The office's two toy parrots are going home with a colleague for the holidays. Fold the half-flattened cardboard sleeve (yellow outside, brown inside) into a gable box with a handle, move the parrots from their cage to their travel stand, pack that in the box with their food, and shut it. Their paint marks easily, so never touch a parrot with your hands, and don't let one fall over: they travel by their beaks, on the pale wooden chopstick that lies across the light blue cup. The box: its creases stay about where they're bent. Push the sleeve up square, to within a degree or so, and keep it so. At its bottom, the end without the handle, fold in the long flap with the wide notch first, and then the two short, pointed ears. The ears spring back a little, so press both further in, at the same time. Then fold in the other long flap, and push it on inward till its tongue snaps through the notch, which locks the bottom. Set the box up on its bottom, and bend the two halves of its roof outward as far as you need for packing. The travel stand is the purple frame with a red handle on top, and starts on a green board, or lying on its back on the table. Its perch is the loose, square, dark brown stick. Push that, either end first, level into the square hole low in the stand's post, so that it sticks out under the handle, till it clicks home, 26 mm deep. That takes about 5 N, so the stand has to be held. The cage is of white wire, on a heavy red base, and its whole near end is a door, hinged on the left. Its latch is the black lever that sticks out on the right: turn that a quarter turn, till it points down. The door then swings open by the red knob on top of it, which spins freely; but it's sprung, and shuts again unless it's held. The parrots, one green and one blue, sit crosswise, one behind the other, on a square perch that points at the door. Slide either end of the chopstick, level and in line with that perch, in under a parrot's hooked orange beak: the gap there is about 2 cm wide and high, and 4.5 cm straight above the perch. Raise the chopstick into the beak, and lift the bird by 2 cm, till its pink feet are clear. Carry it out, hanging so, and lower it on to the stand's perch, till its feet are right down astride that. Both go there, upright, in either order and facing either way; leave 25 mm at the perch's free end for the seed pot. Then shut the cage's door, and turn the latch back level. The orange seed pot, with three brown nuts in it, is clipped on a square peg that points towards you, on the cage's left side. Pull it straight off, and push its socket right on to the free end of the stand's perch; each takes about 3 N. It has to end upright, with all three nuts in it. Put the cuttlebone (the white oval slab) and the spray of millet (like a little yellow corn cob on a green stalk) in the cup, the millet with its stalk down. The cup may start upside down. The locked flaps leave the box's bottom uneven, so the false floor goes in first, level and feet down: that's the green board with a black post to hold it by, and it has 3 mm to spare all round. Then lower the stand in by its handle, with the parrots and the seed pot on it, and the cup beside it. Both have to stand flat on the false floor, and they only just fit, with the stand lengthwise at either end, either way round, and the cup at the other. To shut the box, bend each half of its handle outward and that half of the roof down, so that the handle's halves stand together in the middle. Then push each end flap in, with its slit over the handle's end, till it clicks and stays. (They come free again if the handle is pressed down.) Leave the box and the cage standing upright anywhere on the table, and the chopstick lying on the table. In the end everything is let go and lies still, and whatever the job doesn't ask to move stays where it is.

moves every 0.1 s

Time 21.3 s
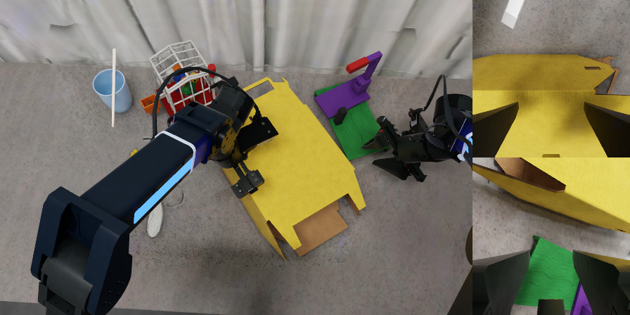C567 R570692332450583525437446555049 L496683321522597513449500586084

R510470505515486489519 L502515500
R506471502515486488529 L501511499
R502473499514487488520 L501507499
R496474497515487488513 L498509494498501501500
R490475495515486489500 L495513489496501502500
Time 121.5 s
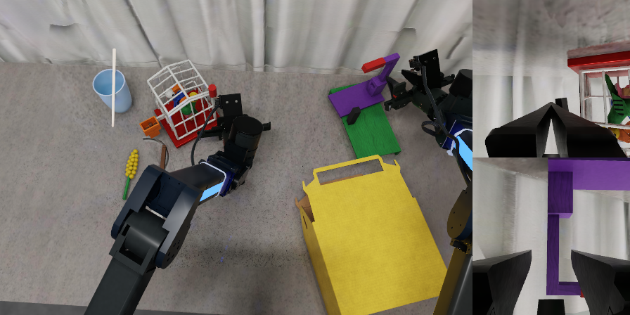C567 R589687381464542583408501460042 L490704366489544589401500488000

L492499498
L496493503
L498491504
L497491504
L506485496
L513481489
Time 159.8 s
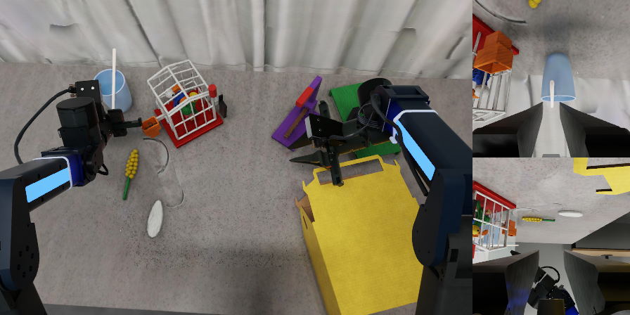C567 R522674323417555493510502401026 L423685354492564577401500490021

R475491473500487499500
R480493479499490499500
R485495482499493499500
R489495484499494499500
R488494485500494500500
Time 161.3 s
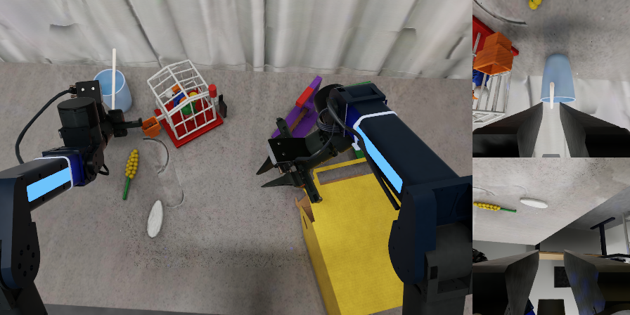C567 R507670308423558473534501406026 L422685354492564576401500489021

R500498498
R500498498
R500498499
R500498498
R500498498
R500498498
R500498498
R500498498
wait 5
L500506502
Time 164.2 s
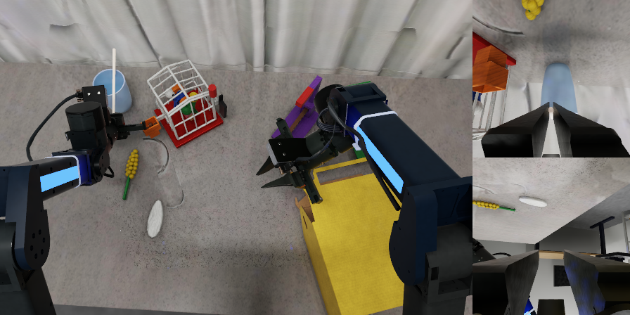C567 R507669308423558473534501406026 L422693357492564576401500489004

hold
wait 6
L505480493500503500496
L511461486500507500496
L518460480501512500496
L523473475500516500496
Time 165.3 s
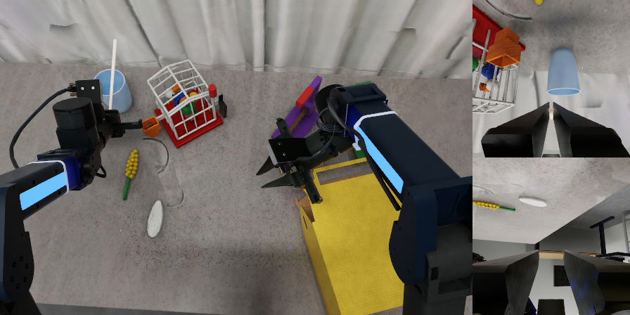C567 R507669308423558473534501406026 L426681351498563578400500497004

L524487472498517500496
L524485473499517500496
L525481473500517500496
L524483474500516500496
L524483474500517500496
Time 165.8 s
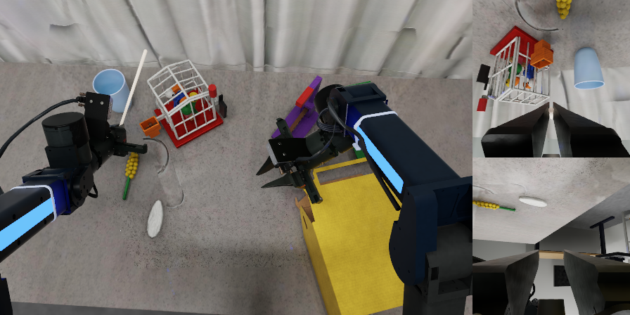C567 R507669308423558473534501406026 L435674340514564576402500518004

L524483472499518500496
L524484473499517500496
L526487472499517500496
L529490470499518500496
L525492475500516500496
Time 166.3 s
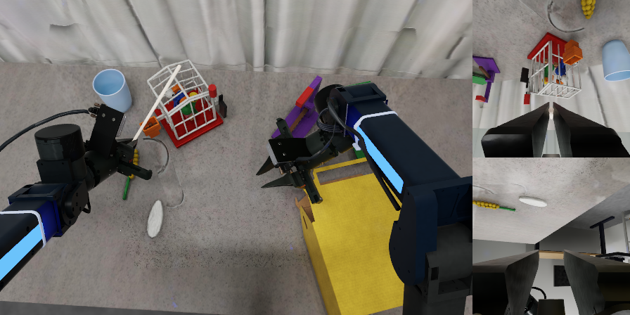C567 R507669308423558473534501406026 L446667327533564569410500544004

L527496476500517500496
L530499474500519500496
L527499478500516499496
L527502479500516499496
L531506478500517500496
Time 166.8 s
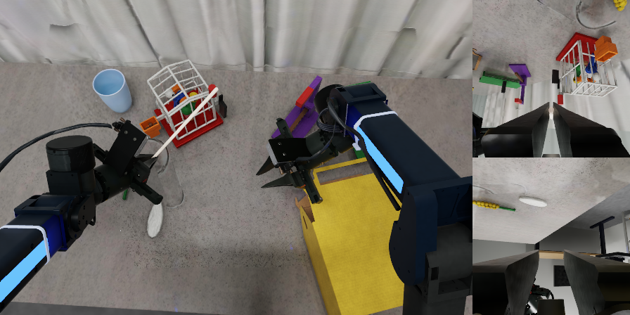C567 R507669308423558473534501406026 L458668318548564559423499563004

L529506480500516499496
L528508481500516499496
L530511481500517499496
L529511481500516499496
L530510481500517499496
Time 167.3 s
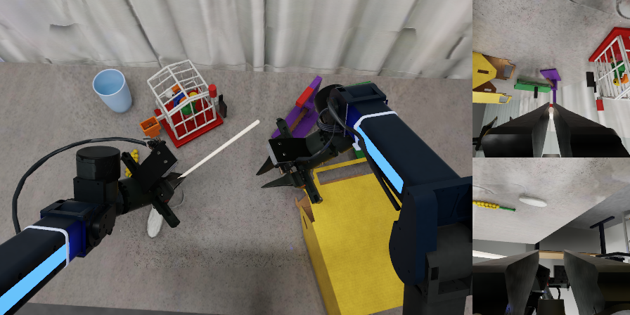C567 R507669308423558473534501406026 L470673310561565546440500580004

L531511481500517499496
L529511481500516499496
L525507484501514499496
L521505486501512499496
L519505487500511498496
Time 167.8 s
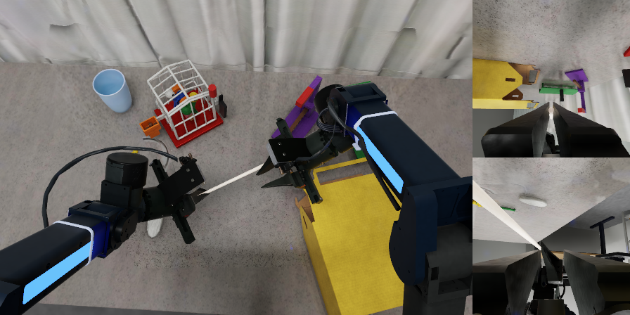C567 R507669308423558473534501406026 L481678303568565533457499590004

L516503489500509498496
L513501491500507498496
L510491493500506499496
L509483494500506499496
L507485494499505499496
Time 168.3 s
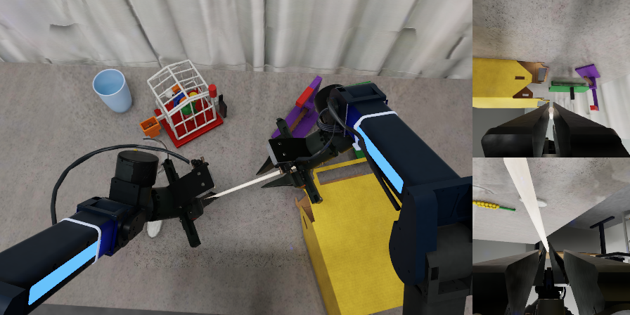C567 R507669308423558473534501406026 L486676302571565528464499593004

L504493494499503498496
L502498494
L502498495
L502497496
L502497496
L502497496
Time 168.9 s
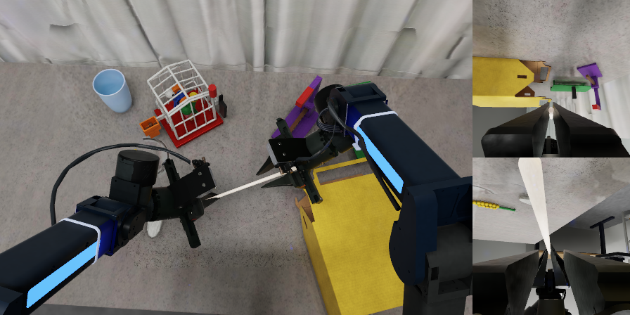C567 R507669308423558473534501406026 L486675301571565527465499594004

L502496496
L501498497
L501499498
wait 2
R494504499
R490507498
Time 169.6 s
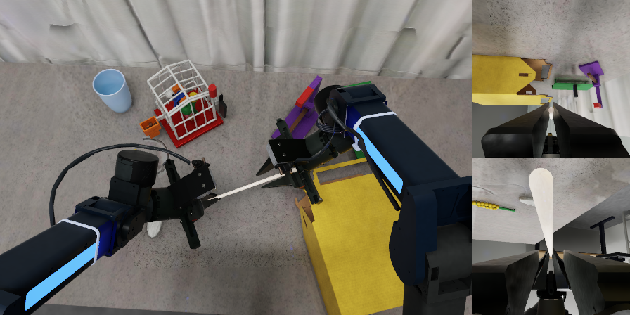C567 R507670307423558473534500406026 L487675300572564526466500594004

R488508498
R488507498
R492504500
R494504501
R493504500
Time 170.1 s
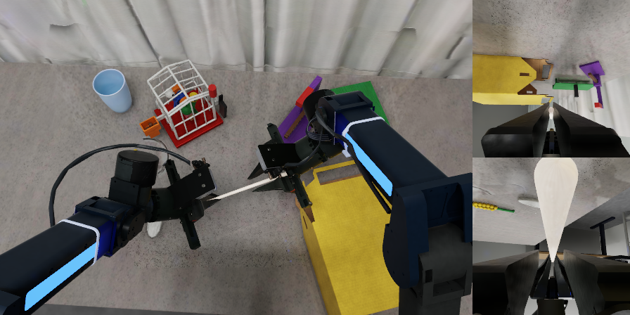C567 R503673307423558473534501406026 L487675300572564526466500594004

R492505499500499500500
R492505499
R494504499
R496503500
R498503500
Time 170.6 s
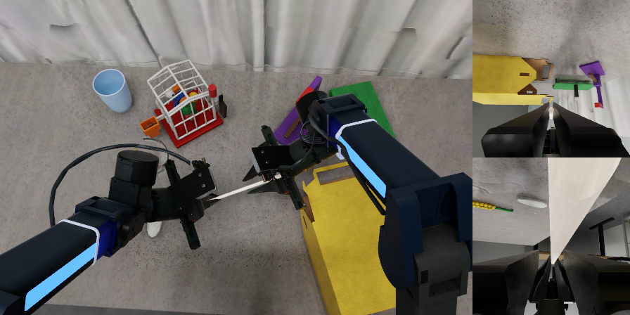C567 R500673306423558472535501406026 L487674300572564526466500594004

R499503500
R499503500
R499502500
R499502500
R499502500
R499502500
R499502500
R499502500
hold
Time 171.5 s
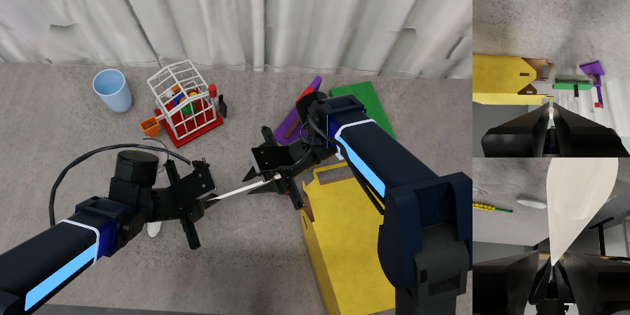C567 R500674306423558472535501406026 L487674300572564526466500594004

hold
hold
R499500500500500500475
R499500500500500500475
R499500500500500500487
hold
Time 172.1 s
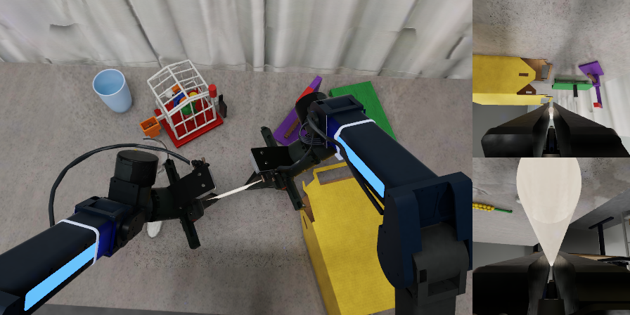C567 R500674306424558472535500406005 L486674300572564527466500594004

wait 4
L501500499499501500522
L500500499500501500522
L500500500500500500516
L498501503
L498500504
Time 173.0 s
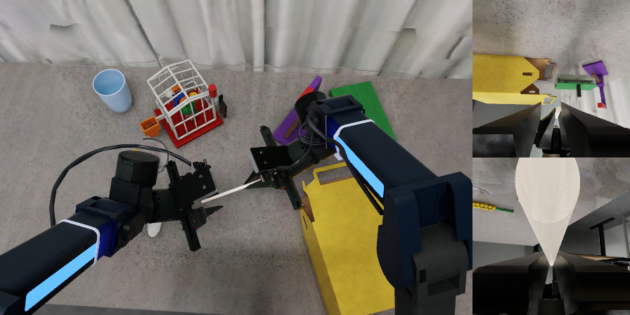C567 R500674306423558472535501406005 L487674299573564524468501595025

L497500504
L497500505
L497500505
L497500504
L493493503
L489488502
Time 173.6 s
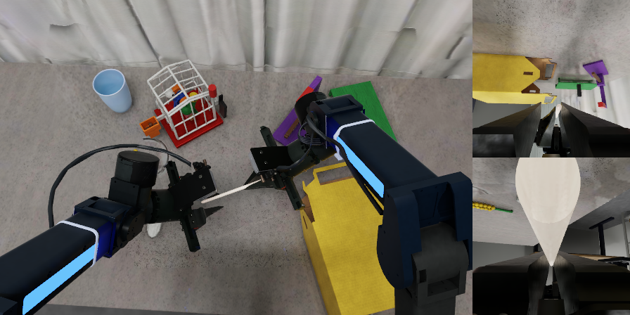C567 R500674306423558472535501406005 L487674299573564524468501595025

L489487501
L490489501
L491491501
L492492502
L493493503
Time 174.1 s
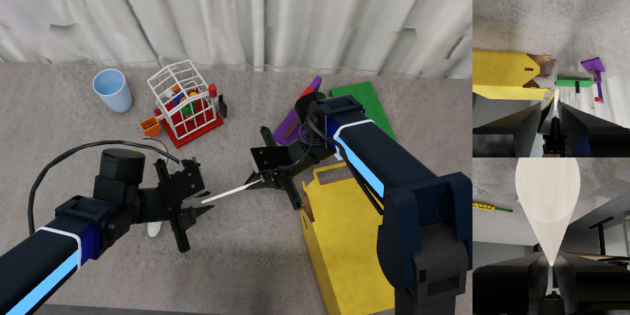C567 R500674306423558472535500406005 L484669298573564524467502594025

L493494503
L493493502
L494494502
L495496504
L496499504
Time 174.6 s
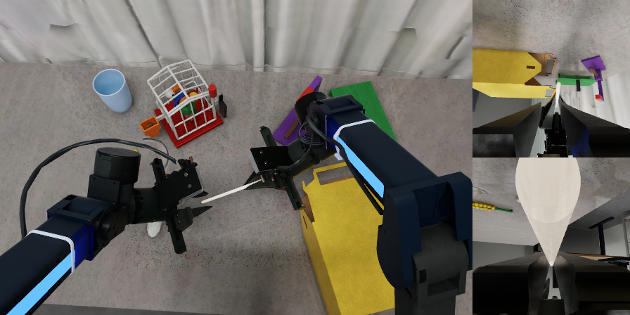C567 R500674306423558472535500406005 L483666297573564524468502595025

L497500504
L497500505
L497500505
L497500504
L497500504
L497500505
L497500505
L497500505
L497500505
L497500505
L497500504
L498500503
L498501502
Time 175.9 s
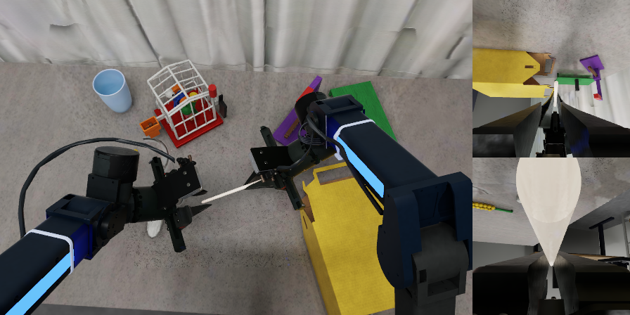C567 R500674306423558472535501406005 L482666297573564525467501595025

L498501502
L498501501
L498501501
L498501501
L499501501
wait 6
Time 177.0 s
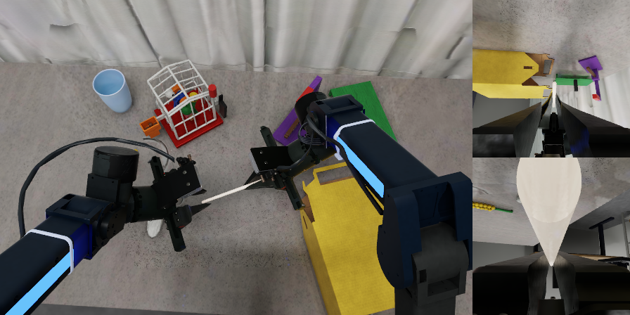C567 R500674306423558472535501406005 L482666298572564525467500594025

hold
R507501506500508500496
R514502512500515501496
R517501516500518501496 L499502515501494499500
R514499516500517501496 L499504531502489498500
R509498512500514501496 L499505536503487497500
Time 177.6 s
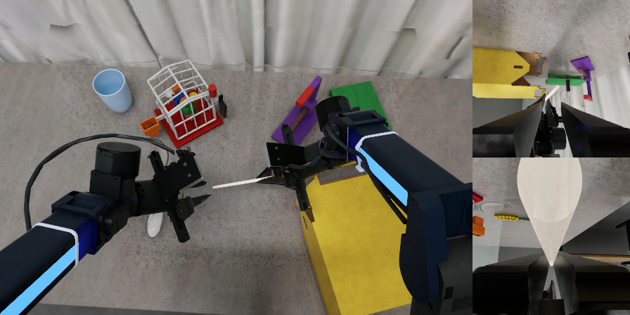C567 R506676310420559489515501401005 L482667304571563532460499591025

R509498512500514501496 L499503538503486497506
R511499512500515501496 L499503540503485497506
R512500512500515501496 L499503539503485497500
R512500513501515501496 L499504538503485496500
R512500514501515501496 L499504540503484496500
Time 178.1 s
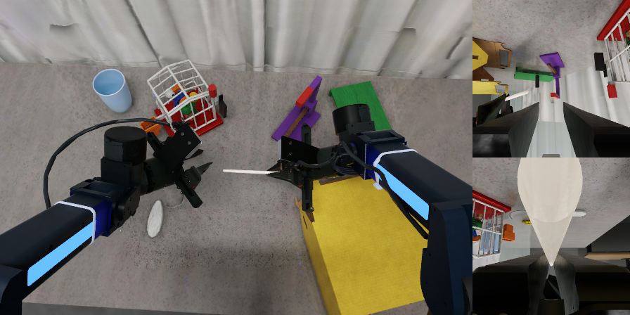C567 R512677315419558506492500400005 L480670322564558550439498579030

R511499514501514500496 L499503538503485497500
R512499514500514500496 L500502538503485497506
R513499513500515501496 L500503539503485497506
R513500513500514501496 L499504536503486497500
R512499514501514500496 L498505537503485497500
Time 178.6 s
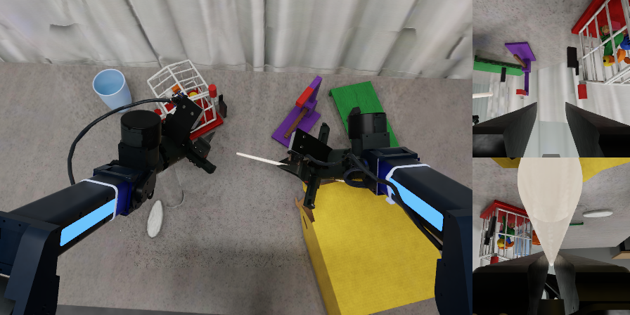C567 R518678320422558523471499404005 L480672339553553566423497564036

R512499513501514500496 L499505537503485496500
R512498512501514501496 L499504535503486497500
R508498509501510501496 L499502522502491498500
R506497509502508500496 L499502518502492498506
R506497508502507500496 L500503518501493498506
